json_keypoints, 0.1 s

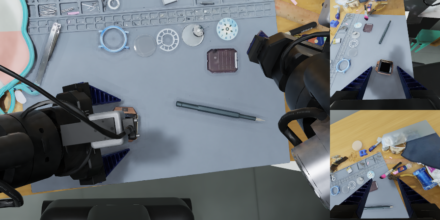R 399 -253 85, 53 -7 -85, -27 -96 -8, 76. L 274 -13 24, 13 -69 -71, -98 -18 0, 77. Camera 299 -6 707, 0 -11 -99, 0 -99 11
{"right": {"points": [335.8, -244.3, 186.6, 411.7, -207.4, 88.9, 385.9, -299.1, 80.9]}, "left": {"points": [258.7, 70.2, 109.9, 226.3, -21.3, 24.3, 321.5, -3.7, 24.3]}}

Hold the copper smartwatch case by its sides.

{"right": {"points": [346.4, -251.2, 194.4, 408.3, -221.9, 86.3, 377.5, -305.7, 82.9]}, "left": {"points": [254.9, 88.5, 89.4, 225.5, -15.6, 18.1, 321.3, 3.1, 18.1]}}
